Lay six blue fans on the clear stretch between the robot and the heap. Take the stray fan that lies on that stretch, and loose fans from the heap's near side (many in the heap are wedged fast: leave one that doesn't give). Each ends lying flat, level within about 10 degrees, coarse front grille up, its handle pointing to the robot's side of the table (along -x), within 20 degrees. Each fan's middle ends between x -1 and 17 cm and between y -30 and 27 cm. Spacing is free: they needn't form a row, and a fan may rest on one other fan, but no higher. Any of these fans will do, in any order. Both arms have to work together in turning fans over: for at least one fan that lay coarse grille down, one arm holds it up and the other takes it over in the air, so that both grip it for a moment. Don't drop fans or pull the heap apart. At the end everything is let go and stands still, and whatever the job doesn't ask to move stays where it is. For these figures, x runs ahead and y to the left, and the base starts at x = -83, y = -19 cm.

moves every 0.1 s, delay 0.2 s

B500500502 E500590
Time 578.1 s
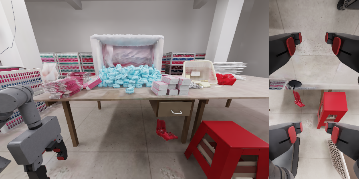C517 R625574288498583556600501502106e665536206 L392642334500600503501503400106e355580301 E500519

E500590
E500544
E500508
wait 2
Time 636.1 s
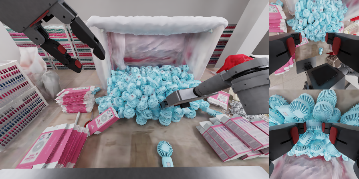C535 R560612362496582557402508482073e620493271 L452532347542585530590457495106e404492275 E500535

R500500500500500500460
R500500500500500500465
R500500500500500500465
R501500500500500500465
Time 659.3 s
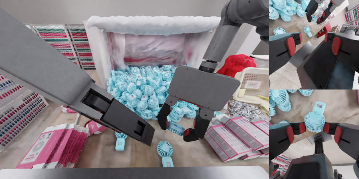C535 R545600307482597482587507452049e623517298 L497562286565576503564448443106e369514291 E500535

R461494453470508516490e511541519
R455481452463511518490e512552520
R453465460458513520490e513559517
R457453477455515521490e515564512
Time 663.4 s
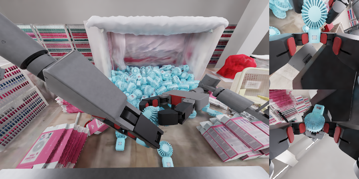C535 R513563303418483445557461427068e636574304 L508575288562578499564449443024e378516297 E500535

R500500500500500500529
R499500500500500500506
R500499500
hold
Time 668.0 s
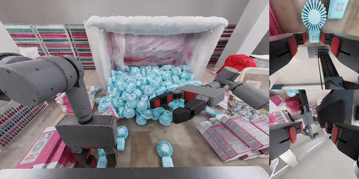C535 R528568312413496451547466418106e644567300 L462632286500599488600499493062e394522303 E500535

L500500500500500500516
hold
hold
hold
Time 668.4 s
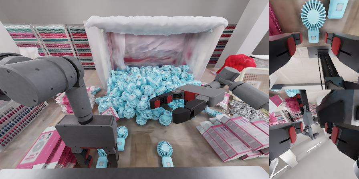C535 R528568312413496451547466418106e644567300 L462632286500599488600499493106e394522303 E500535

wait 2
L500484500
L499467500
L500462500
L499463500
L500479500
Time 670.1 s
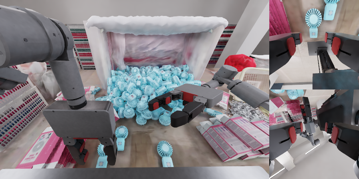C535 R526572310415504448549473417106e641565302 L462616287500599488600499494106e395515299 E500535

R500560493535482486500e467465515
R510562503538479485500e464459512
R522559517539477483500e462456507
R532548532539476481500e460454502
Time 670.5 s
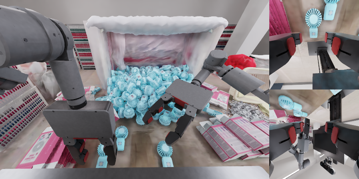C535 R524595305433545441566501425106e629552308 L461616287500599488600499494106e395515299 E500535

R540534545538476480500e461455497
R542518552534476480500e461458493
R541504554529479481500e464463490
R535493548524483483500e471470489
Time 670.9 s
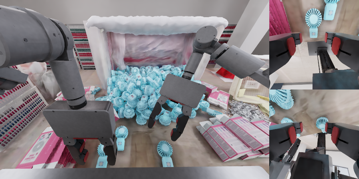C535 R538614319469587461590513459106e613534308 L461616287500599488600499494106e395515299 E500535

R527488537518488487500e479479490
R516491523510493492500e487488494
R506496509503497497500e493495498
R501499501
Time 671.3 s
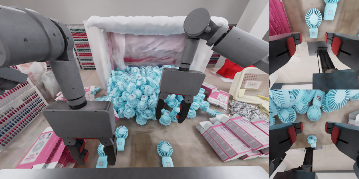C535 R551612337496599487598502483106e602522305 L461616287500599488600499494106e395515299 E500535

hold
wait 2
R500506503501500500493
R500511505501500500493
R500513505
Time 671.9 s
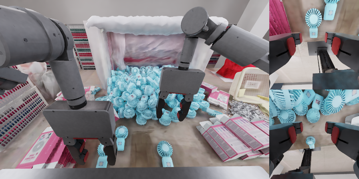C535 R552612338498599489599500485101e601522304 L461616287500599488600499494106e395515299 E500535

R500513505501500500500
R500511505
R499510505
R500512505501499500500
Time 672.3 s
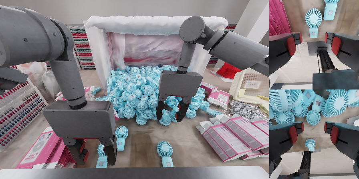C535 R552617340498599490599501485098e602524305 L461616287500599488600499494106e395515299 E500535

R500513505
R500513506
R500511505
R500511501
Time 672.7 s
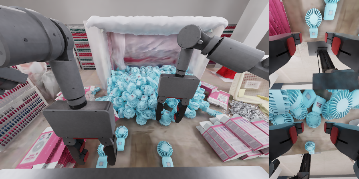C535 R552622342498600491599501486097e603526306 L461616287500599488600499494106e395515299 E500535

R499513499
R499511499
R500511500
R500512499
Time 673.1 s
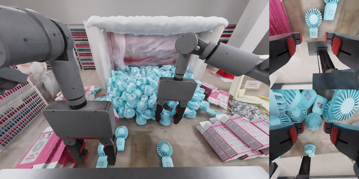C535 R552627343498600491599501486097e604528307 L461616287500599488600499494106e395515299 E500535

R500511499
R500510500
R500506500501500500460
R500501500501499500460
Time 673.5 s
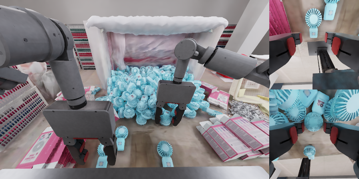C535 R552631343498600491599501486097e606530308 L461616287500599488600499494106e395515299 E500535

R499493500500499500460
R498486501500500500460
R498478501500500500460
R497472501500500500460
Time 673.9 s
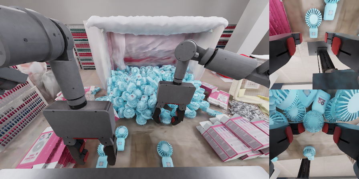C535 R552631343498600492599501487049e606530308 L461616287500599488600499494106e395515299 E500535

R498471490500500500460
R499473479
R499473475
R499473476
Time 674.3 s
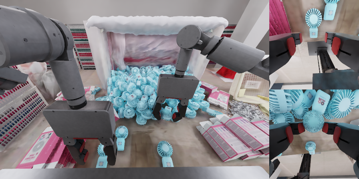C535 R551620340498600492599501487049e603524306 L461616287500599488600499494106e395515299 E500535

R499473476
R500473476
R500484486
R500495496
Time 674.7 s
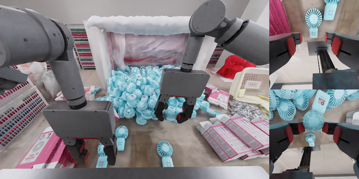C535 R551608330498600492599501487049e606518302 L461616287500599488600499494106e395515299 E500535

hold
hold
R497501497498502501490e502502501
R490503487493506506490e509507503
R480504473487511511490e520513506
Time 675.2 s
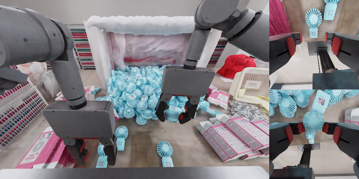C535 R550605327498600491599501487049e608516301 L461616287500599488600499494106e395515299 E500535

R470499462480517516490e527520507
R462487457474522520490e534526507
R458472458469525521490e537530505
R457455465464527522490e539534502
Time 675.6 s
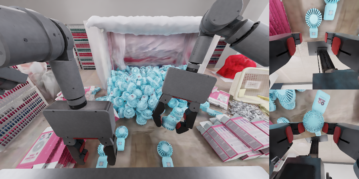C535 R541605314477593471593513465049e616523303 L461616287500599488600499494106e395515299 E500535

R462438479461528523490e541537498
R473424496460527522490e542537493
R487414513459526522490e541536488
R501414528460524521490e539533484
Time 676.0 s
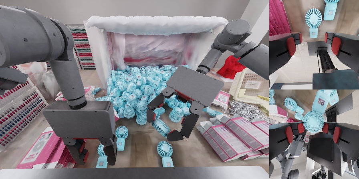C535 R524583303435555448566508425049e633537302 L461616287500599488600499494106e395515299 E500535

R515418539463521519490e535529481
R524429542468517517490e528524482
R528444539474513515490e522519483
R526460532481509511490e516514487
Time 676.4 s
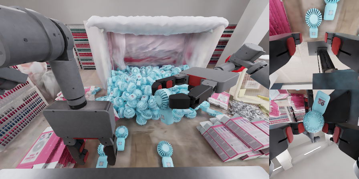C535 R526548315409504458539475411049e648549296 L461616287500599488600499494106e395515299 E500535

R518477520489505507490e509508492
R507492507496502503490e504503497
R501499501
hold
